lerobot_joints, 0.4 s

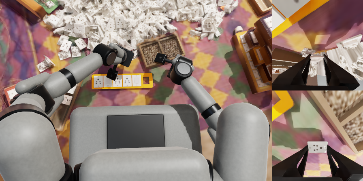R joints 9 32 -28 -111 -62 56 -75, 354 -196 23, -1 -1 -100, 90 -44 0, 53. L joints -25 22 -59 -78 -126 -37 -26, 448 39 34, 42 -13 -90, 44 90 7, 37. Camera 86 21 939, 21 -4 -98, -3 -100 3
{"right_j1.pos": 9.2, "right_j2.pos": 32.4, "right_j3.pos": -27.6, "right_j4.pos": -110.9, "right_j5.pos": -62.1, "right_j6.pos": 55.9, "right_j7.pos": -75.2, "right_grip.pos": 59, "left_j1.pos": -24.7, "left_j2.pos": 22.3, "left_j3.pos": -58.5, "left_j4.pos": -77.7, "left_j5.pos": -126.4, "left_j6.pos": -36.6, "left_j7.pos": -25.7, "left_grip.pos": 42}

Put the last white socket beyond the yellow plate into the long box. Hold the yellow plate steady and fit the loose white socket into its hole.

{"right_j1.pos": 9.2, "right_j2.pos": 32.4, "right_j3.pos": -27.6, "right_j4.pos": -110.9, "right_j5.pos": -62.1, "right_j6.pos": 55.9, "right_j7.pos": -75.2, "right_grip.pos": 13, "left_j1.pos": -28.6, "left_j2.pos": 38.5, "left_j3.pos": -62.2, "left_j4.pos": -97.8, "left_j5.pos": -103.0, "left_j6.pos": -36.2, "left_j7.pos": -39.9, "left_grip.pos": 0}
